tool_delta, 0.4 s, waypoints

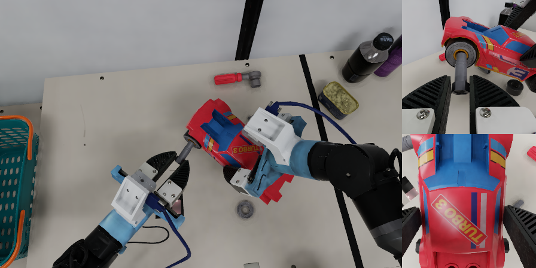R 85 552 160, -48 81 33, 59 2 81, 95. L -53 557 136, 58 26 77, 80 0 -60, 20. Camera 723, -1 94 33, 100 1 0

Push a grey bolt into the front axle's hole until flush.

R500501500500500500459 L506499504500489500486
